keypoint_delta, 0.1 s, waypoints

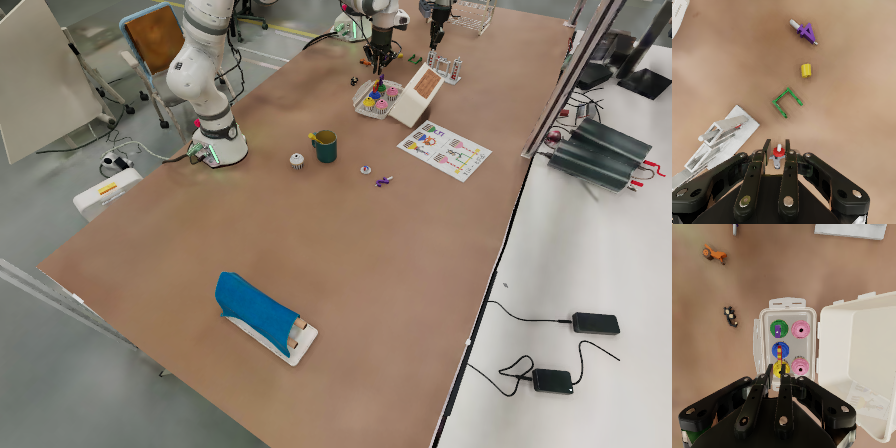R 144 712 1263, -4 100 1, 87 4 -50, 17. L 431 784 1588, -6 100 -4, -7 4 100, 26. Camera 858, -2 81 59, 100 3 0

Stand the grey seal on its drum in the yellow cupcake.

R500501500496499503504499498 L511506495511501500505502508
